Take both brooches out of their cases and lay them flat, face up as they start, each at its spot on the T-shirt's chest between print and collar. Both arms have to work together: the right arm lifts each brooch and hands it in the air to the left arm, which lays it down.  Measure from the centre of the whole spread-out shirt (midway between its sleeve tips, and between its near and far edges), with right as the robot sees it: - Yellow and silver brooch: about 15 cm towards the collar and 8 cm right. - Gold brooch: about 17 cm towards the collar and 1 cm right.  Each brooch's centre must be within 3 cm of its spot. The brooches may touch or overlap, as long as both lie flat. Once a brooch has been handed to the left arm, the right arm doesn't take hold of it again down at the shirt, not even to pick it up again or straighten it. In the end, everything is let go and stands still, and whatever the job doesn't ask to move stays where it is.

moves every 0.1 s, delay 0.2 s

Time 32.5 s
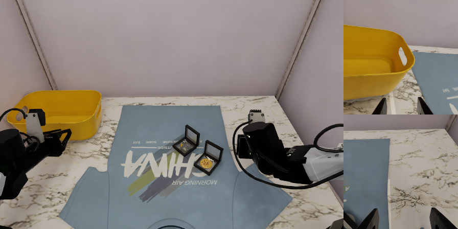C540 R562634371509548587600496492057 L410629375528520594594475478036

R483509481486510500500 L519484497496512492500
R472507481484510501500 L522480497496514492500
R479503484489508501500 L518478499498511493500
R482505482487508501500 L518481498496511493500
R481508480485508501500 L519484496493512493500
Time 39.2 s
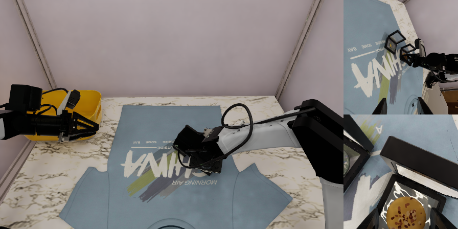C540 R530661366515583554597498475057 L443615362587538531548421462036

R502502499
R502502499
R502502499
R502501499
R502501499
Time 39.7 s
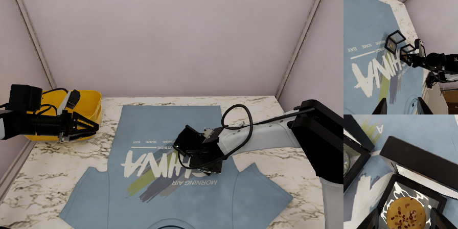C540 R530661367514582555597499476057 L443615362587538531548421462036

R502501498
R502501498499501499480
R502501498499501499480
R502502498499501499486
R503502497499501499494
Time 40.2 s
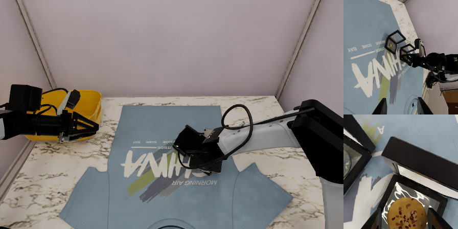C540 R530661367514582555597499476047 L443615362587538531548421462036

R503502497499501499495
R503502497499501499495
R502502497499500499505
R502502498
R502501498
R502501498
R501501498
R501501499
R501501499
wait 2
R500490495 L508502496497502501500
R499478492500498500500 L516503493494505502500
R496469484503491501500 L523504489492507503500
R493461479506484503500 L526502487490508503500
R484455479510478506500 L525498488491508503500
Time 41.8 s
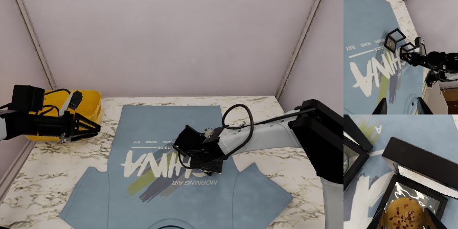C540 R532661366516583554597497476042 L445617361587540528548421463036

R473449484514475510500 L525496489491508503500
R464451492516473513500 L525497489490508503500
R461456494517473513500 L525498488489508503500
R459461496517472513500 L524498487489508503500
R456461497517472514500 L524498486490508504500
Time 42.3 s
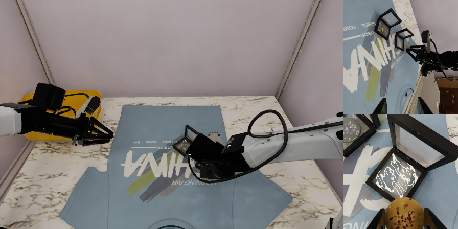C540 R534654354503582558600497499042 L455619357588545513547418466036

R454460497517472515500 L525498486490508504500
R452458497518472516500 L525497486490508504500
R452457496518472516500 L525497486489508503500
R452456495518472517500 L524497486489508503500
R452454494518472517500 L524498486489508503500
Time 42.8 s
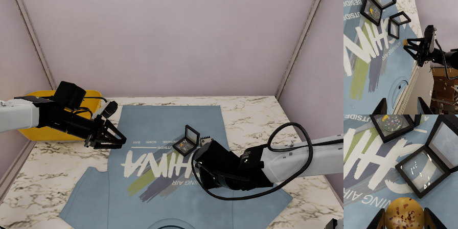C540 R527651348481577561596501530042 L465620352587549497546416470036

R451452494518471518500 L525497485489508503500
R451451492518471518500 L525496485489508503500
R452450491518471519500 L525495484489509503500
R452449490518471519500 L525495484489509503500
R453447489518471519500 L525495483488509503500
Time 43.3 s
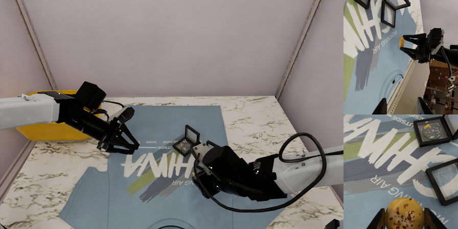C540 R520649343457570557582503557042 L474623348584552483547415475036

R453446488518470519500 L525497482489508502500
R454445487518470520500 L525498481489507501500
R455445487518470520500 L526500481492505500500
R456444487519471520500 L528502482494503499500
R463447492516478519500 L530502485496502498500
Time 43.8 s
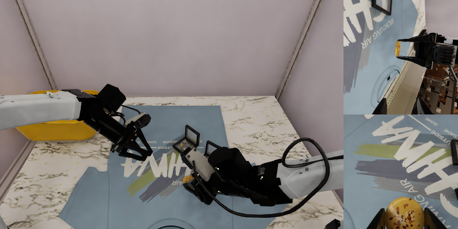C540 R511646337437563545560503580042 L484626344579553469549416479036

R471452498514486517500 L529504488498501498500
R478458502511492515500 L524509490
R482461505510495514500 L515509493
R483463506509497513500 L512509495
R484463507509497513500 L510507496
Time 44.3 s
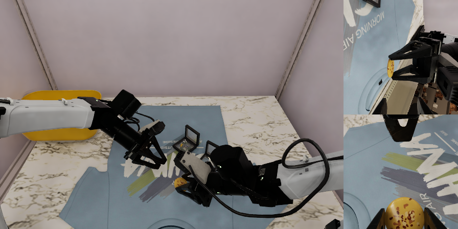C540 R505642333424556534542502591042 L494628338578551465547414480036

R485465507508498512500 L510507495
R487468506507499511500 L508507494
R489472506506500509500 L507507494
R491476505504500508500 L507507495
R493482503503500506500 L508507494
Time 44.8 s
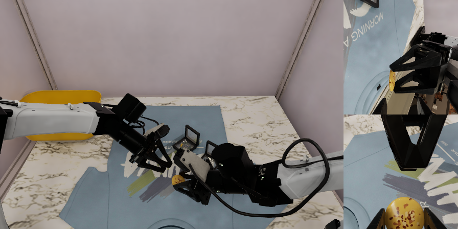C540 R503639333421550534540500592042 L497630338579551466547414480036

R497492501 L508508494
L506506494
R501504499 L503505496
R502504499 L502503497
R502504499 L501503497
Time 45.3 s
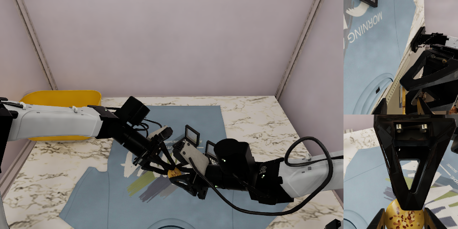C540 R501632334417543536539499592042 L500631337579551466547414480036

R502504499 L500503496
R502504499 L500503496
R502504499 L500503496
R502504499 L500502497
R502504499
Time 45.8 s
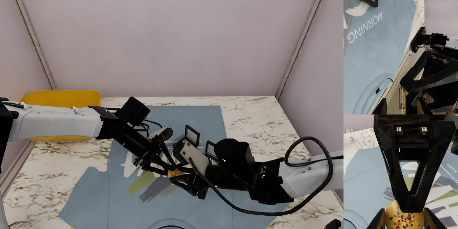C540 R501632334417543536539499592042 L500632336579551466548414481036

R502504499
R501504499
R501504500
R501503500
R501503500
R501503500
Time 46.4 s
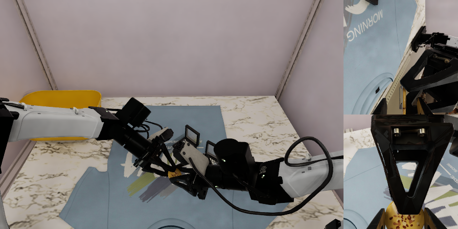C540 R501632334417543536539500592042 L500632336578551465548414481036

R501502500
hold
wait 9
L500500500500500500464
L500500500500500500464
L500500500500500500480
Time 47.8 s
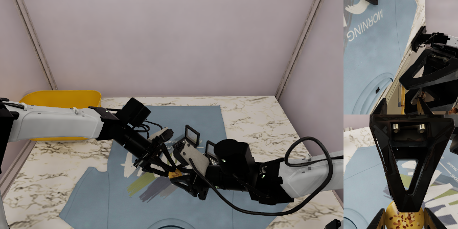C540 R501633334418544536540500592042 L500632336578551465548414481028

hold
hold
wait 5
R500500500500501499514
R500500500500501499514
R500500500500501500511
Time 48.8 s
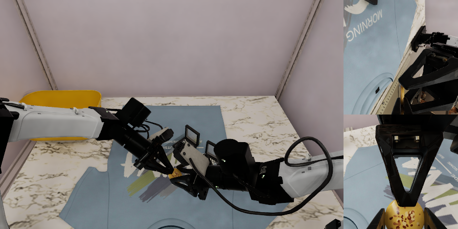C540 R501633334417544535539500592043 L500632336579551465548414481003

hold
hold
hold
R510490496
R522481491
R523480490
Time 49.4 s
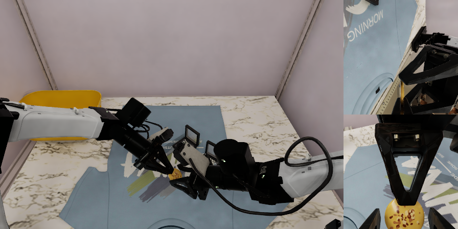C540 R501633334418545536540500592054 L500632336578552466548414481003

R530479493499504499500
R535487497498508496500
R535499499496509493500
R540500504495513493500 L505514497502500505498
R543501508495516492500 L511528495504500510498
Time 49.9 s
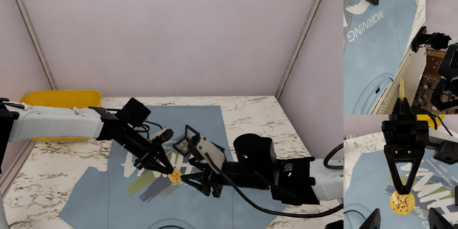C540 R510622331417541539542500591054 L500632336578552466548414481003

R543504510494517492500 L514535494506500513498
R545501510495518492500 L516538494507500514498
R542502510495517492500 L516530500509499513498
R538502509495516492500 L517521505510498510498
R532499509495514494500 L518514507510498508498
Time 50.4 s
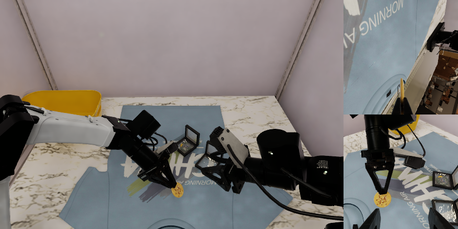C540 R524618333426545551557500582054 L502645331569563464559422479003

R522497507497511496500 L514506508508498505498
R513496506498507498500 L511504508507498502498
R506496504499504499500 L509502509505498500498
R503496504 L508502509504499498498
R501494504 L509503507504499498498
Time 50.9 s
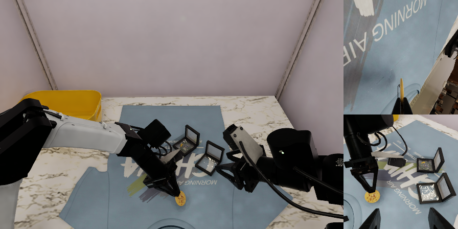C540 R533619335436552557567499575054 L505653330562572469568431475002

R501493504 L509503507504500497498
R500493504 L508503506504500497498
R500496503 L507503505503500497498
L506503504503500497498
L506503504503500498498
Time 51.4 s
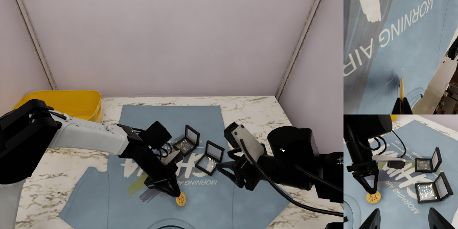C540 R534618335437551558568500573054 L506656331562572470568431475002

L505502503503500498498
L505500503503500498498
L505499503503500498498
L504499503
L504499503
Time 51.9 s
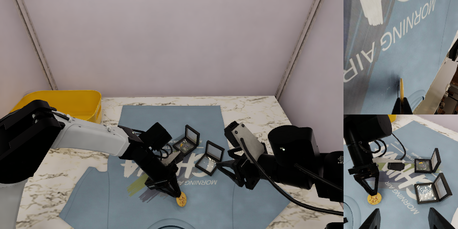C540 R534618336437551559568500573054 L506657332562572470568431474002

L504500502
L503500501
hold
hold
hold
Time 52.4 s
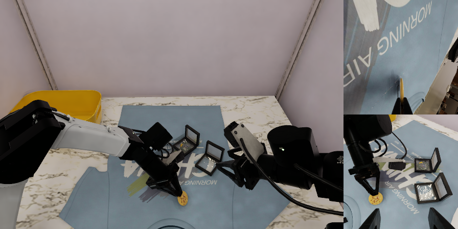C540 R534618336437552559568499573054 L507657332563572472567430473002

hold
L499500500499500500529
L499500500499500500529
L499500500499500500523
hold
hold
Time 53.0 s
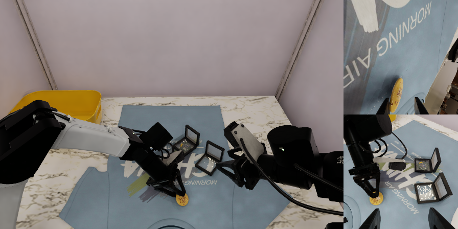C540 R534618336437552559568499573054 L507657332564572472566430472030

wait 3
L492496503
L484493506
R495504508497507499500 L472485509499500498500
R490509516495514499500 L464475512499500496500
R490507516495514499500 L472470509500501495500
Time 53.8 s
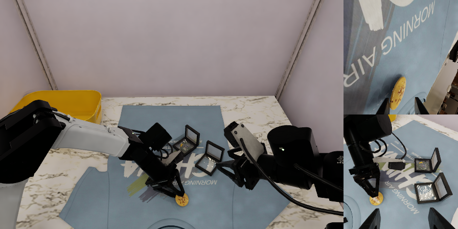C540 R534618336438552559568500573054 L505658333563572471567431474030

R490504516496515501500 L476459508501502492500
R490497516498515503500 L476455505500504490500
R488497518497516503500 L470456503498504490500
R487502519496517502500 L465455505498503490500
R488503519496518502500 L464455504498503490500
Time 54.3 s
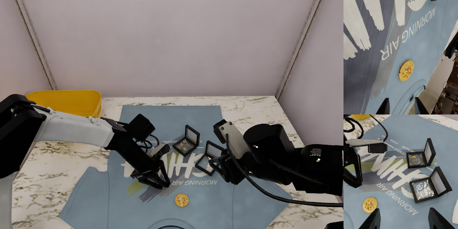C540 R530623342450559564579501561054 L494652338566569471566428477030

R490503518496518501500 L465457501497504490500
R491505517496518500500 L465457499497504490500
R492506516495518500500 L465456500497504490500
R493508515495518499500 L467454500498504489500
R493509514495518498500 L468449502498504488500
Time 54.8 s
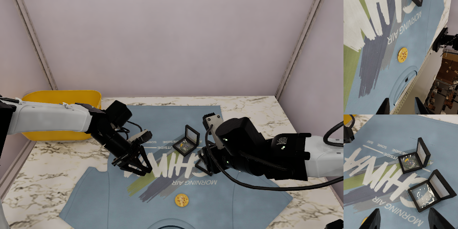C540 R525626350463563569590505544054 L480641342572563470560422481030

R494510514495518498500 L468445504499504487500
R495510513494518497500 L469445504500504487500
R494512516493520497500 L479456498500504490500
R494513519492523496500 L489468493500504492500
R494515521492525496500 L498477490500504494500
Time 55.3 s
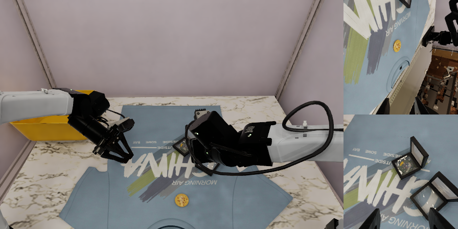C540 R519629357477568570597507524054 L467630347577555468553417483030

R496518521491527495500 L502479493501503495500
R501518522491528494500 L502480496502502495500
R503518522490528493500 L503481498502501495500
R505518521490528492500 L503482499502501496500
R506518519489528492500 L502486499502501497500
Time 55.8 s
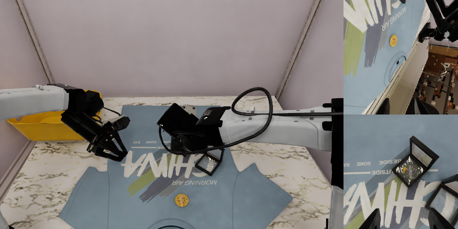C540 R509634367495575566600509497054 L465627345578553465550415483030

R510523517490525491500 L501490499
R515526514490522490500 L500496499
R521523505492516490500
R522521501494510491500 L500502500
R522519497495505492500 L500502501
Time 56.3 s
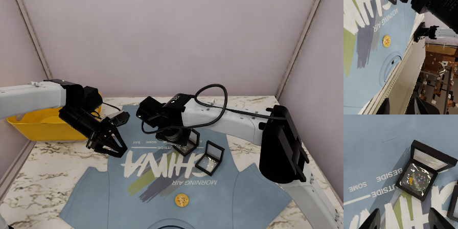C540 R503642379514581557595507468054 L465622345579550465547414481030

R518516499497503494500 L500502501
R516519500497502494500 L500502501
R513517502498501495500 L500502501
R510515502498501496500 L500502501
R509516501498500495500 L500502501
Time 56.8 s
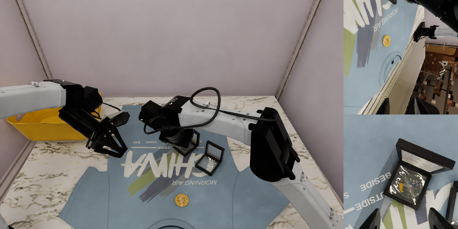C540 R507647381520582553592502462054 L465622345579550465547414481030

R509517500498500495500 L500502501
R509518499498500495500 L500502501
R510518498497500494500 L500502501
R509514498497499494500 L500502501
R509511497497499494500 L500502501
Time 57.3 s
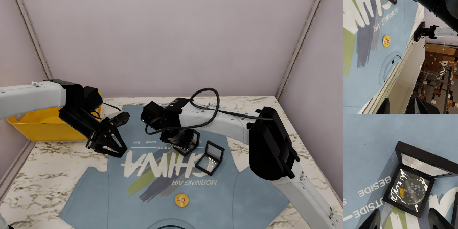C540 R508650383520582553592503460054 L465622345579550465547414481030

R508509497498499495500 L500502501
R508507496498499495500 L500502501
R508507496498499495500 L500502501
R509507495497499494500
R508506495498499495500
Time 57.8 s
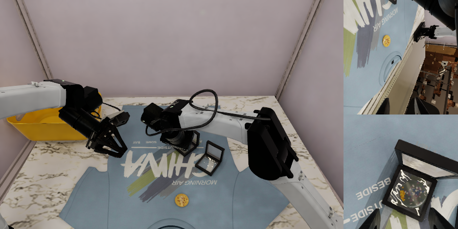C540 R508652383520582553592503460054 L465622345579550465547414481030

R507504496498499496500
R506503497498500496500
R504499499
R502497500
R500496502
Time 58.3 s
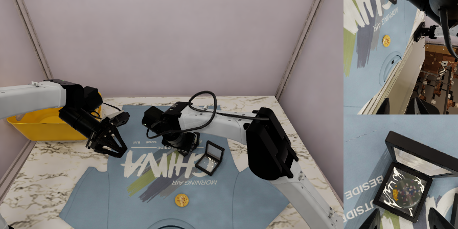C540 R510654382524583551592498461054 L465622345579550465547414481030

R498496503
R498496503
R499498502
hold
hold
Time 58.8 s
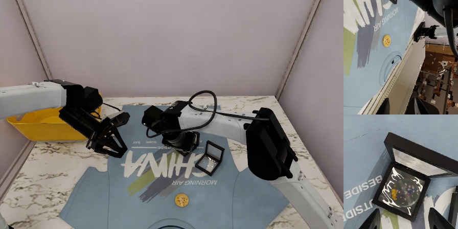C540 R510653382524583551592497461054 L465623345579550465547414482030

hold
R503504505
R506507510
R508511514
R509513515
R506513510
R501514504
R497513500
